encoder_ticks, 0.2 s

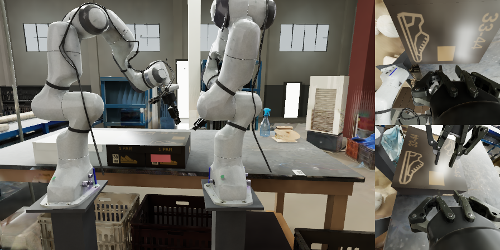R joints 14 -22 -12 -164 69 144 35, 394 -195 188, 29 63 -72, 95 -14 27, 44. L joints 2 2 -43 -132 -25 142 75, 394 -96 213, -5 -34 -94, 99 -15 0, 44. Camera -883 -130 437, 98 -2 -19, -2 -100 0
2210,1796,1908,180,2834,3690,2447,44,2065,2069,1564,551,1764,3663,2899,44

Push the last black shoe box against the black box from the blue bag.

2195,1794,1903,170,2796,3676,2451,44,2065,2069,1564,551,1764,3663,2899,44
